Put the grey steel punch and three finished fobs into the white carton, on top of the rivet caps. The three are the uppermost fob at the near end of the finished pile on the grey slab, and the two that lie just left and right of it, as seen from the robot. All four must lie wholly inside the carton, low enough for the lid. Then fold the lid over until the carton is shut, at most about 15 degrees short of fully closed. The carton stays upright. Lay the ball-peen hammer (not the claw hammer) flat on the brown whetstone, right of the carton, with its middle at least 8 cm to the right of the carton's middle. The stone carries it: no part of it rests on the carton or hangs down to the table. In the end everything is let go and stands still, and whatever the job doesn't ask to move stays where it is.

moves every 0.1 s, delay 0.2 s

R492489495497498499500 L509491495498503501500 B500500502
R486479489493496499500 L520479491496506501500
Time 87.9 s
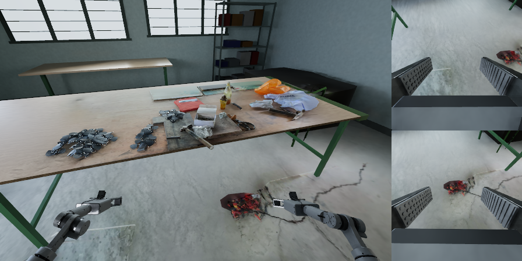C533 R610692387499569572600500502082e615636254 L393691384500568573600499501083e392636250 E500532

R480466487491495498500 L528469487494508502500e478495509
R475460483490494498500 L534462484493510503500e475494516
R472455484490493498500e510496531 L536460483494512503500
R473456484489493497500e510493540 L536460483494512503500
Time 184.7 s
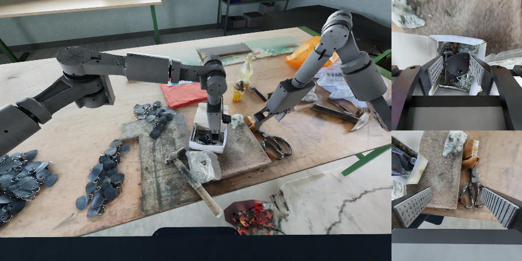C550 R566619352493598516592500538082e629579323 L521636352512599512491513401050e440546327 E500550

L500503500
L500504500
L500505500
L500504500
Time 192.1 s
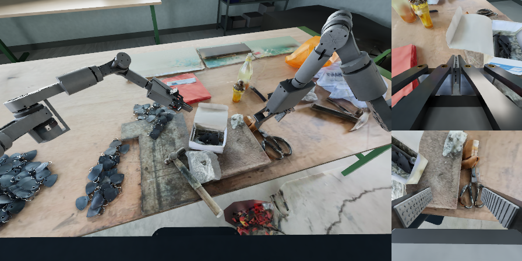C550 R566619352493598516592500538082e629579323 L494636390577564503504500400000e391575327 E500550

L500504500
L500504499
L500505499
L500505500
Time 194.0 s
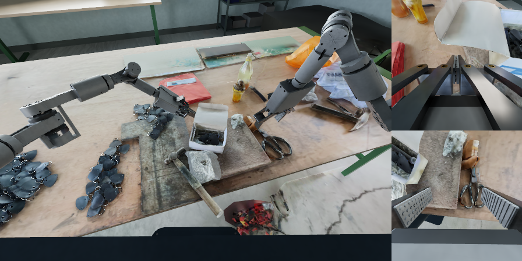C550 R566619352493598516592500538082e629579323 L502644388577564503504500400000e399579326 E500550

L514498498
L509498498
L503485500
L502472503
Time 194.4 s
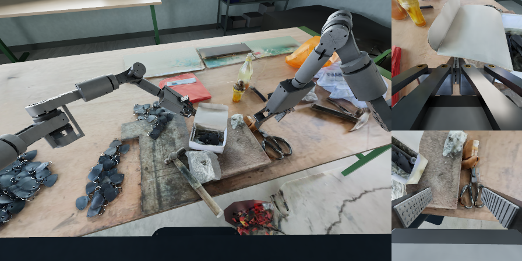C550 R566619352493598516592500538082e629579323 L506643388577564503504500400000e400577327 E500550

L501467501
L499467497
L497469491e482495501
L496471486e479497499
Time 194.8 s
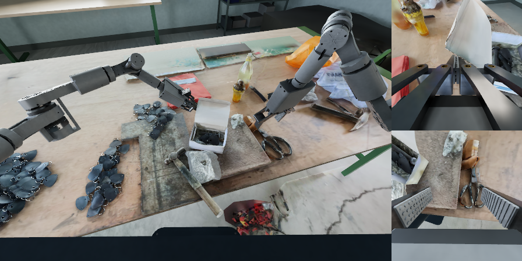C550 R566619352493598516592500538082e629579323 L507630387577564503504499400000e397573328 E500550

L496475481
L495479477
L495488482
L496494487
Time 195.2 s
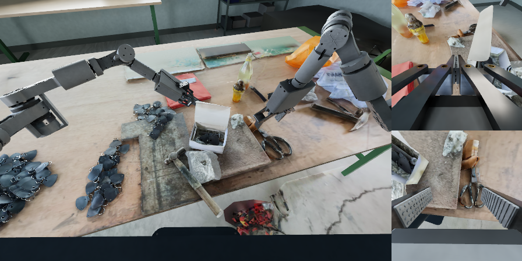C550 R566619352493598516592500538082e629579323 L505619379577564503504499400000e388571328 E500550

L497495487
L498497492
L498499492
L497499488
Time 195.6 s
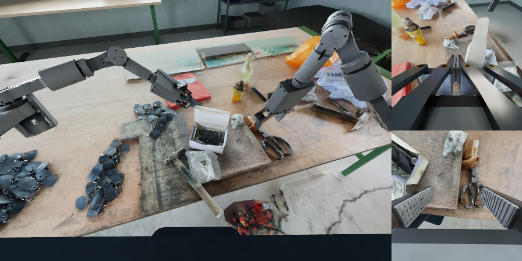C550 R566619352493598516592500538082e629579323 L504616373577564503504500400000e382570327 E500550

L497498486
L498499491
L498501492
L497502488
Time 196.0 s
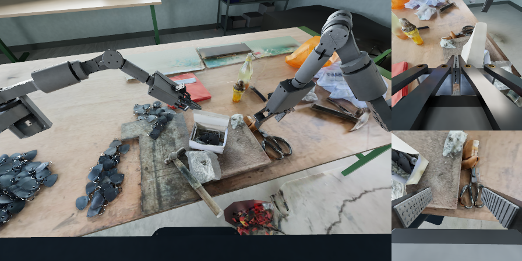C550 R566619352493598516592500538082e629579323 L504616369577564503504500400000e379570327 E500550

L496502486e492508495
L497502491e495507496
L499503491
L498505489
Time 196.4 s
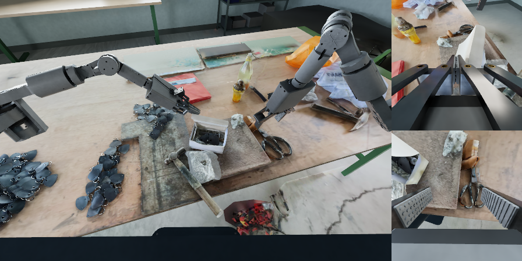C550 R566619352493598516592500538082e629579323 L502617364577564503504500400000e376572325 E500550

L497505488
L498504491
L498506492
L498508490
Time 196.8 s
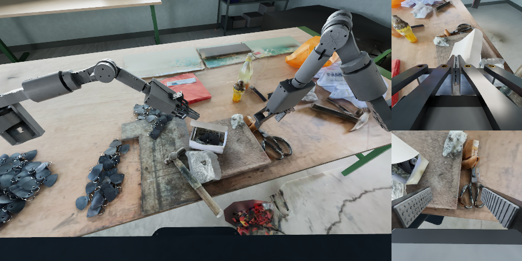C550 R566619352493598516592500538082e629579323 L502618360577564503504500400000e374573323 E500550

L497508489
L498506493
L499507494
L498508493
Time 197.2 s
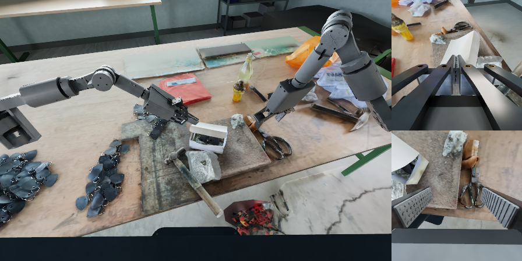C550 R566619352493598516592500538082e629579323 L501621356577564503504500400000e372575322 E500550

L498508493
L499507494
L499507495
L499507497
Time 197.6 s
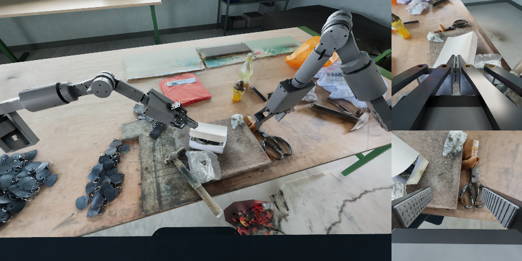C550 R566619352493598516592500538082e629579323 L500624353577564503504500400000e371577320 E500550

L499506497
L499506497
L499505497e500508496
L500503498e500507497
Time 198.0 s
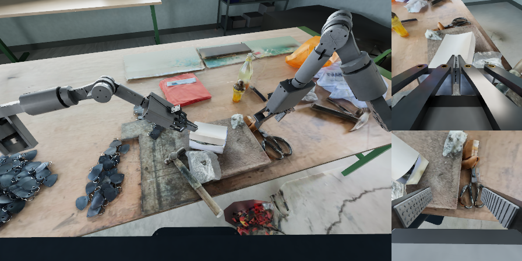C550 R566619352493598516592500538082e629579323 L500627353576564503504500400000e370579319 E500550

L500503498
L500504498
L500505499
L500504499
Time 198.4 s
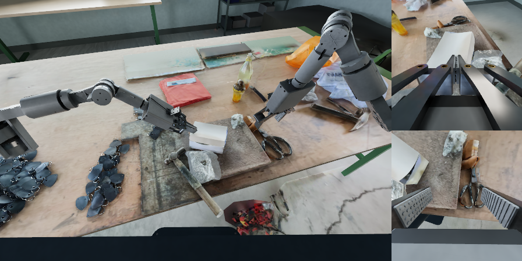C550 R566619352493598516592500538082e629579323 L499628352576564503504500400000e370580318 E500550

L500504498
L499504498
L500504498
L500504499
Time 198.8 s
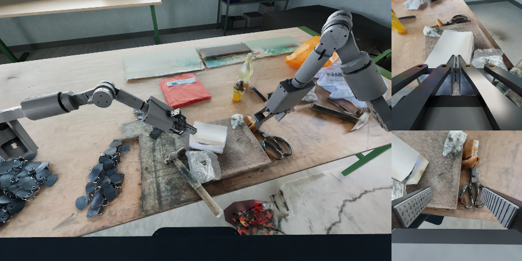C550 R566619352493598516592500538082e629579323 L499630351576564503505500400000e370581318 E500550

L500504499
L500504499
L500504499
L500503499
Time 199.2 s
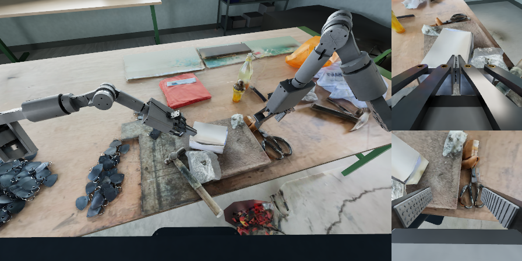C550 R566619352493598516592500538082e629579323 L499631351577564503504500400000e370582317 E500550

hold
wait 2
R496500499 L498495501
R492501498 L495489501
R490501497500499500500 L495487500
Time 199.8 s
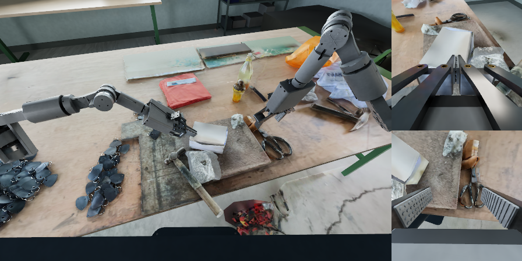C550 R565619352493598516592500538082e628579323 L499631350576564503504500400000e369581317 E500550

R491501497501498500500 L496487502
R493501498 L497489502
R492502497500499500495 L494490502500500500507
R491502497500499501495e498496503 L491490501500499501507
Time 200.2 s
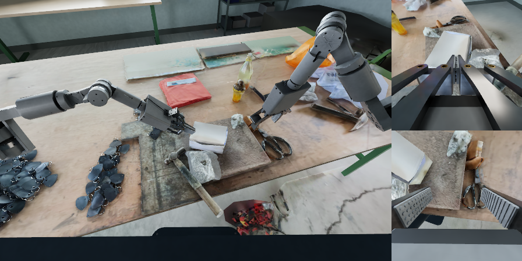C550 R562620351493598517592500540082e626579324 L497626351577564503504500400000e368579318 E500550

R491501497e498496503 L490490502500499501506
R492501497 L490490502500500501505
R493501498 L491491502500499500505
R490501497501499500500 L490494501500498501507
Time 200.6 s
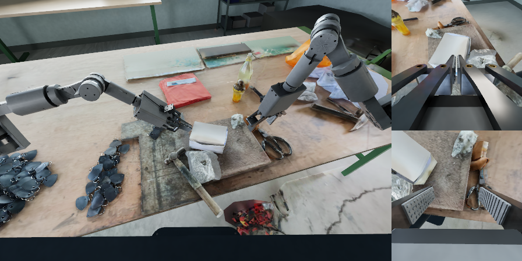C550 R558620350492598517591500541077e624579325 L493622351576565503505500400003e365577318 E500550

R488502496501498500500 L487497501500498502507
R487502495 L487496502500499502506
R491501497e497495503 L491497502
R490501497500499500500e498495503 L491498502500499501508e495501497
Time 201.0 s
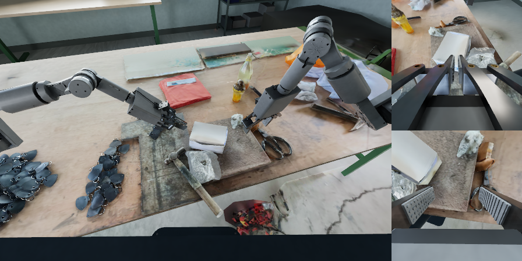C550 R553621348492598518591500542077e621579326 L488620351574567505507499400007e361574317 E500550

R489502497501498500500 L488498501500498502508e493501495
R487502496 L487498501500498502506
R491501496 L490498501
R491501497500499500495 L490498501500499501507
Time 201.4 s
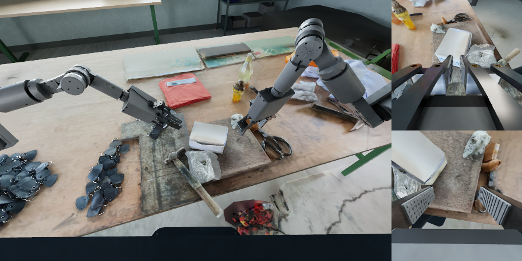C550 R549622347491598518590500544077e618579327 L484619352572569506509500400014e359574316 E500550

R488502496500498501495 L488498501499498501507
R487502496e494497503 L486498502499498502506
R491502497e496495503 L490499502
R492501497501499500500 L490498501500499501508
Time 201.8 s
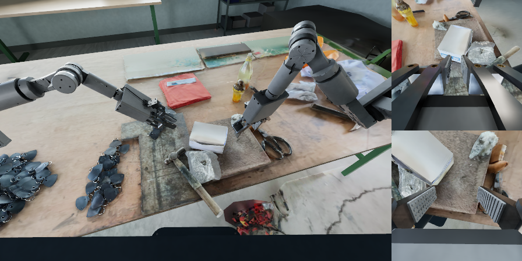C550 R544623345490598518589501545071e614579327 L478618352570571507511499401019e355572314 E500550

R488501496 L487498501500498501508
R487502496501498500500 L486498502500498502506
R491501497 L491499501
R491501497 L491499501500499501507e496502496
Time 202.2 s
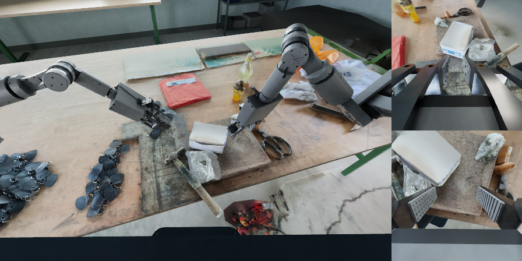C550 R539623343490598519588500547071e611579328 L473618352569572508513499401025e352570313 E500550

R488502496 L487498501499498502507
R486502495500498500500e493495503 L486498501499498502506
R490501496e497493503 L491498501
R492501498501499500495 L491498501500499501507
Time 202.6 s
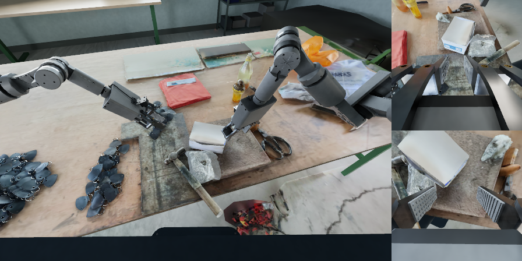C550 R534624342489598519587500549071e607579328 L468617353567574509515499401030e350569312 E500550

R489502497501499501495 L487498502500498502507
R487502495500499501495 L486498502500498502506
R491502496 L491498501e496502496
R491501497 L490498501500499501508e496503495
